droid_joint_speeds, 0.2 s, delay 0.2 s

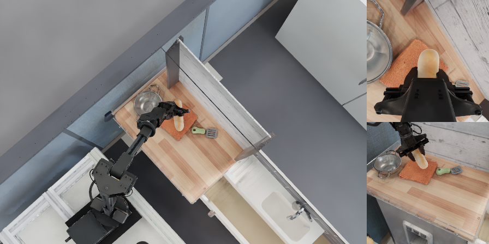R joints 22 14 22 -17 34 -21, 352 104 61, 35 -8 -93, 76 -56 33, 28. Camera 201 -87 1411, 11 11 -99, 76 -65 1

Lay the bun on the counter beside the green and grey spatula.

[0.01, 0.06, -0.01, -0.24, -0.33, -0.46, 1.00]
